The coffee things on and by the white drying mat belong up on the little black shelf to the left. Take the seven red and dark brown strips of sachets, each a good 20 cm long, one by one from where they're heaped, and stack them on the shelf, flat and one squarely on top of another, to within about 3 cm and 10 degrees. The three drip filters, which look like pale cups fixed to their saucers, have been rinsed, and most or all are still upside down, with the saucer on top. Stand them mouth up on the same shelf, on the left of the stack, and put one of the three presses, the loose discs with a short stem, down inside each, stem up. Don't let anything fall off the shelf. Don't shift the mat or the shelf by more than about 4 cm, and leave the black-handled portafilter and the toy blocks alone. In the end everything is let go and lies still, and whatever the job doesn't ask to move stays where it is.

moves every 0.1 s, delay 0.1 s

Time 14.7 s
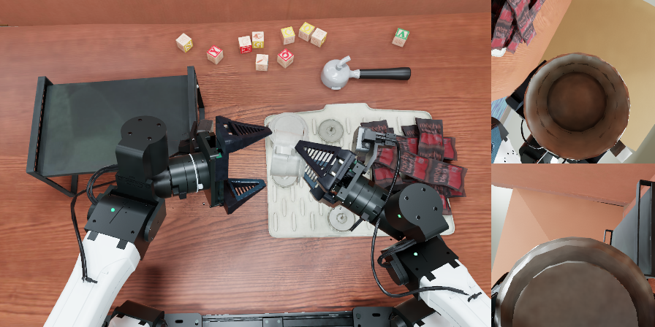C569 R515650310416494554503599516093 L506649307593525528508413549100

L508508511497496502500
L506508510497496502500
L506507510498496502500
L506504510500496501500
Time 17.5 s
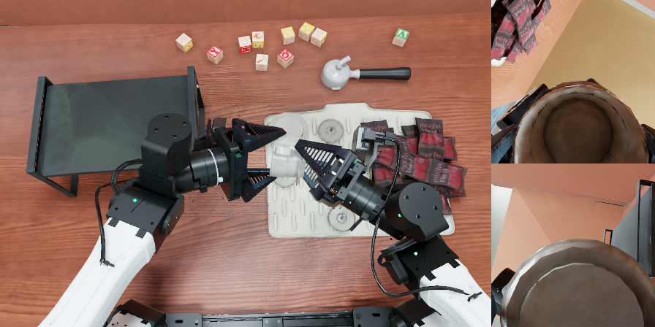C569 R515650310416494554503599516100 L510652311591528532508415552076

L501497500
R506501498 L493497501
R513501497 L486497502
R519504498499500497500 L476498506501500504490
R520507498499499495500 L467498510502499509490
R512514501498498489500 L463494515506499514490
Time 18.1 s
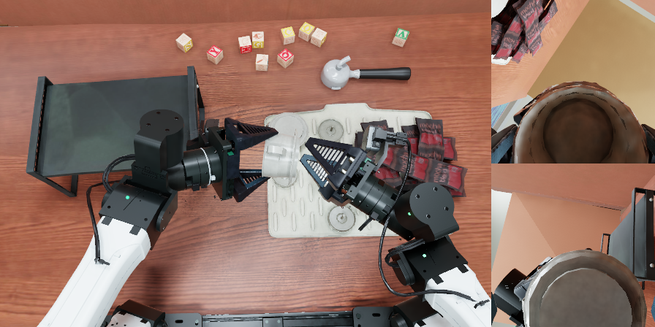C569 R522651311418498557507599514100 L502655312587537532512421560076

R502519504498496484500 L465488518511502516490
R496517508500496481500 L465488520513503517490
R495515511502496479500 L464491521513503518490
R495518513501497477500 L462494522512502520490
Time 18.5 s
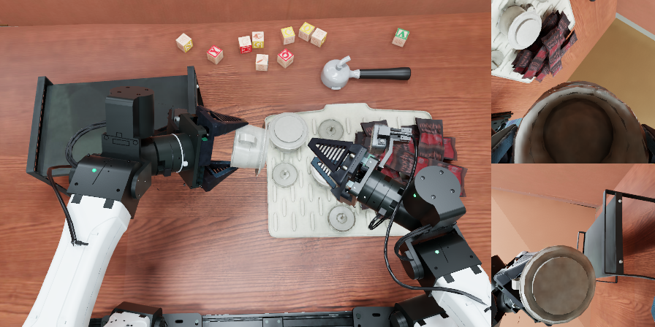C569 R522655312418515555524597509100 L491653316580551532524424561076

R495520514502497477500 L461495523511502521490
R495520516503498477500 L459497524511501521490
R495518516503499477500 L458499524510501522490
R495520517502499476500 L458502523508500522490
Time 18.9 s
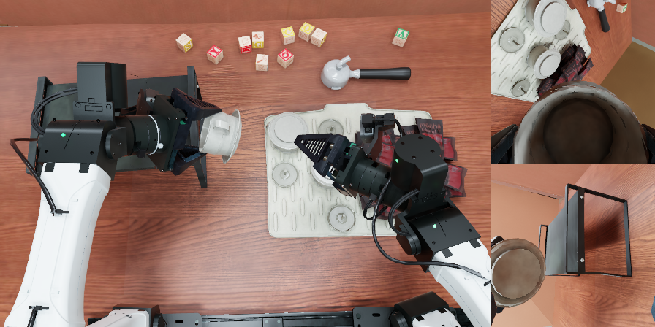C569 R520663317422537551546589505100 L478652323567565535539429559076

R497521518502500476500 L458502522507500523490
R497522518502500476500 L456504522506499523490
R498523518501500476500 L455505521505499523490
R498523518500500476500 L454506521504499523490
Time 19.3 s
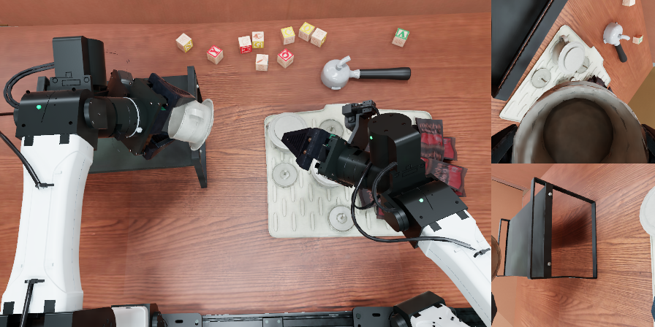C569 R518669321433556549566575505100 L466653329551577538552437557076

R499523518500501476500 L454507520503499523490
R499523517500501476500 L454507520502498523490
R500523517500501476500 L454507519501498523490
R500523517499501476500 L453508518501498524490
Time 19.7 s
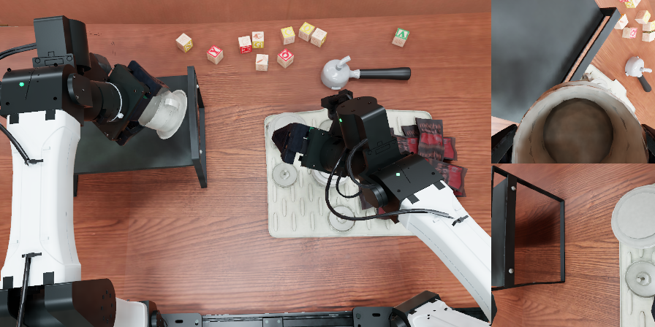C569 R517676326447571547582557504100 L453655336532586540563449558076

R501523516499501477500 L452508518501497524490
R501523516499501477500 L451509517500497524490
R501524516499501477500 L450508517500497524490
R500524516498501477500 L450508517500497524490
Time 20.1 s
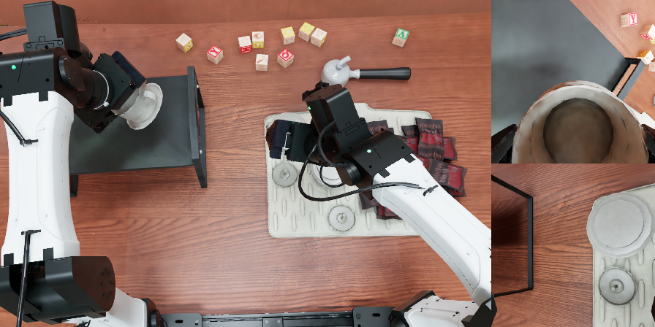C569 R516682330465582544593538504100 L441657341512590541571463560076

R501524515498501477500 L450507518500497525490
R501524515499501477500 L449506519501496525490
R502523515499501478500 L450506517500496524490
R503518511499501483500 L461504510499497518490
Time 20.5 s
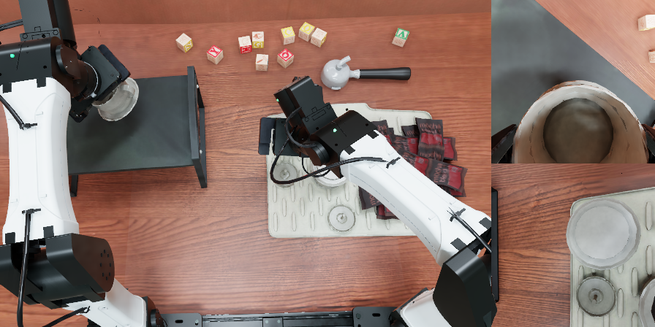C569 R515688335483590541599517504100 L428660347491590542575479562076

R504518511500501486500 L465503509499497517490
R504518510500501488500 L468501509500498516490
R503520508499501489500 L469501510500498515490
R503520505498501490500 L471502507499498513490
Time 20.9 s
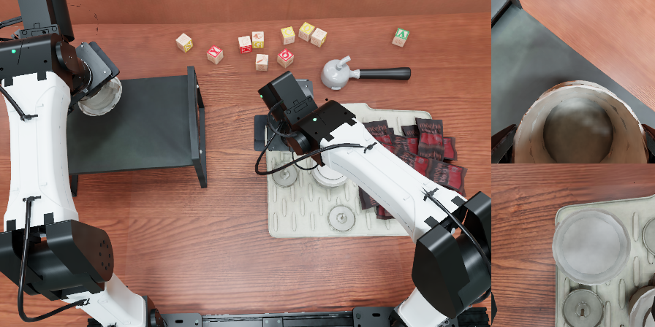C569 R515693339494591542600505503100 L420662351477588541577490563076

R502515502498500492500 L477501504499498510490
R502513502499500494500 L479500503499498509490
R502513502499500496500 L481499504500498508490
R502515502499500496500 L480500505500498508490
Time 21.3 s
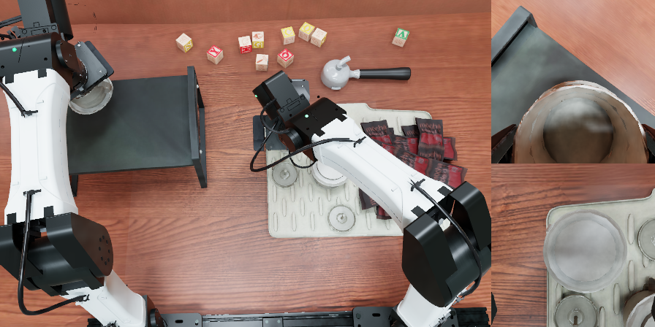C569 R516694340497591541600502503100 L416662352472587541576495564076

R502516503499501496500 L480501504500498508490
R503517503499501496500 L480501504499498508490
R503517503499501496500 L481502503499498508490
R503515501498501496500 L483502502499498507490
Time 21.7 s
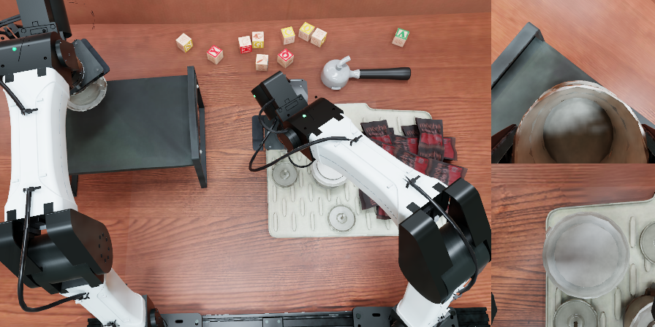C569 R515696341497591542600502504100 L414662353468585541576497565076

R504514499498501496500 L486501501499499506490
R503512499498501497500 L488501499498499504490
R503511499499501497500 L489502499498499504490
R503511499499501497500 L489502499499499503490
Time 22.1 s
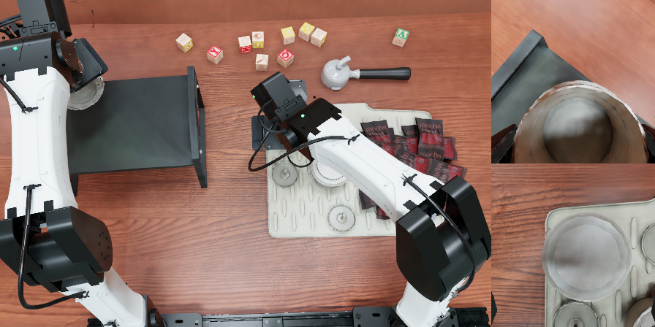C569 R515696341498591542600501504100 L413662354466585541576499565076

R503511499498501497500 L489501499499499503490
R503510498498501497500 L491501499499499503490
R503508498 L495501500
R502504499
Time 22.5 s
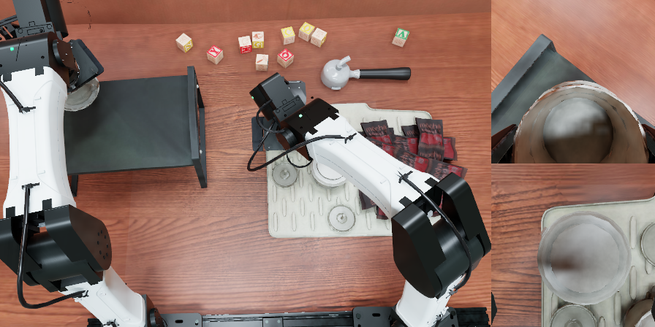C569 R516698341500591541600499503100 L410663353464584540576502565076

R502502499
R501502498
R501502498
R501502498
R501502498
R501502498
R501502499
R501502499
R501502499
R500502499
hold
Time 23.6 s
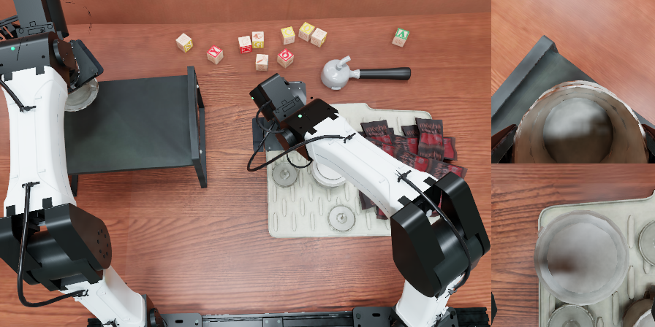C569 R516699341501591541600498503100 L410663353463584540576502565076

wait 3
R501504503 L493503502
R502509505 L485505503
R503514508 L483515503
R503515510 L486522502
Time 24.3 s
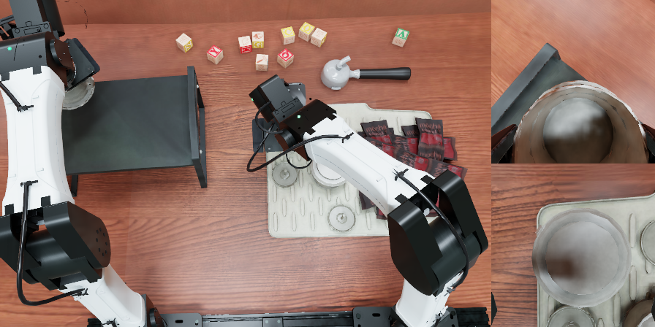C569 R516702342501592540600498503100 L405663355461582541574502567076

R504514511 L493527499497502498490
R503509508 L499529495495502497490
R502505506 L501527495496502497490
R500502504 L503525496496502497490
